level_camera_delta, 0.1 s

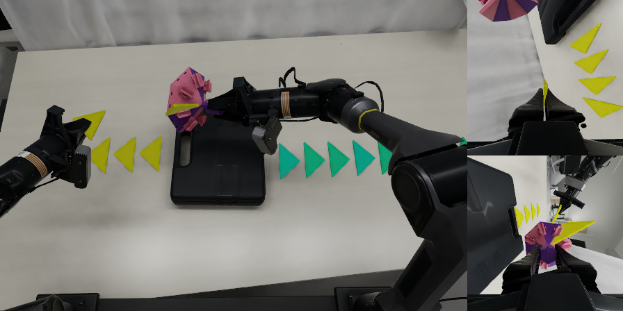R -8 561 381, -93 35 13, -36 -93 -4, 26. L -278 593 353, 32 42 85, -23 90 -36, 4. Camera 762, 4 90 44, 100 -4 0

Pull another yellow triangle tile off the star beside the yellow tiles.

R501502500533486499474 L431543518485490496496
